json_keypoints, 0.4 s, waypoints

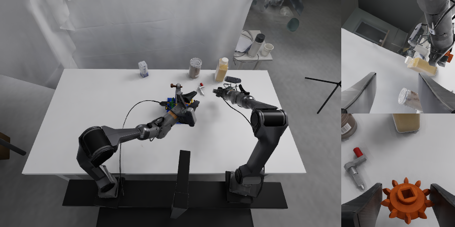R 484 -290 85, 69 3 -72, -15 -97 -18, 56. L 308 -88 267, 69 -73 0, -30 -29 -91, 44. Camera -173 38 927, 52 -2 -85, -1 -100 2
{"right": {"points": [401.5, -292.8, 172.0, 490.1, -252.7, 92.3, 478.8, -326.3, 78.6]}, "left": {"points": [226.1, -0.5, 266.2, 298.7, -97.2, 237.7, 318.2, -78.6, 295.6]}}

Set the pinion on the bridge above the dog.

{"right": {"points": [317.2, -252.1, 186.5, 368.2, -205.5, 86.7, 356.5, -235.9, 72.8]}, "left": {"points": [196.2, -3.9, 240.3, 247.3, -107.0, 193.9, 252.0, -113.5, 256.9]}}
